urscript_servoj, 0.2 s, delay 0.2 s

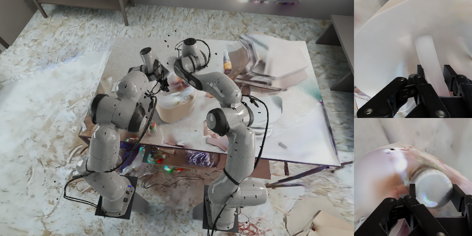R joints 7 48 24 -64 -22 110 -118, 726 -38 296, 6 -4 -100, -54 -84 0, 55. L joints -30 28 21 -100 -36 127 90, 650 95 280, 2 -33 -95, 99 13 -2, 36. Camera -140 -33 1358, 47 3 -88, 11 -99 2
servoj([0.1139, 0.8394, 0.4148, -1.1123, -0.3838, 1.9281, -2.0609]) # right
rq_move(97) # right
servoj([-0.5308, 0.4933, 0.3589, -1.7422, -0.6217, 2.2137, 1.5762]) # left
rq_move(153) # left

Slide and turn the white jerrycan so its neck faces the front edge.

servoj([0.0739, 0.7828, 0.3956, -1.1895, -0.3524, 1.8792, -1.9987]) # right
rq_move(214) # right
servoj([-0.5321, 0.5549, 0.3168, -1.6346, -0.5962, 2.1870, 1.6287]) # left
rq_move(255) # left
